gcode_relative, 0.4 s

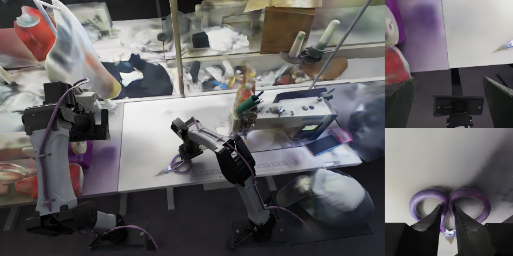R 317 20 15, -3 -3 -100, -91 -42 5, 17. L 280 326 306, 48 0 -88, 2 -100 1, 87. Camera -89 -13 901, 56 -1 -83, -2 -100 -1

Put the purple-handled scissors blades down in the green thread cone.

T1 G91 G1 X5.6 Y-27.4 Z65.1 A-4.0 B-10.5 C3.7 S0.0
